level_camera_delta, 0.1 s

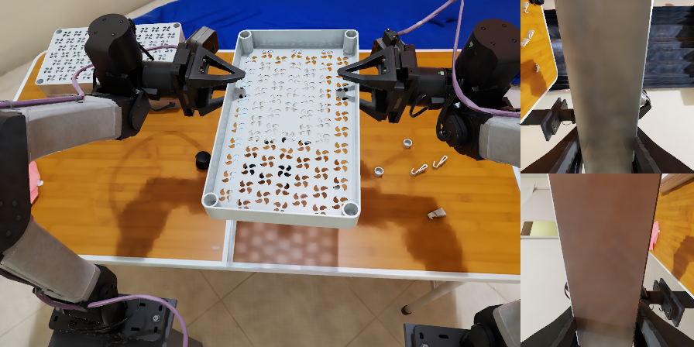R 106 414 388, -99 -1 11, -1 100 0, 36. L -57 423 403, 99 0 -12, 0 -100 0, 34. Camera 704, -4 87 50, 100 5 0

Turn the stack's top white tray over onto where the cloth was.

R499506498499498499464 L500498502500499500466
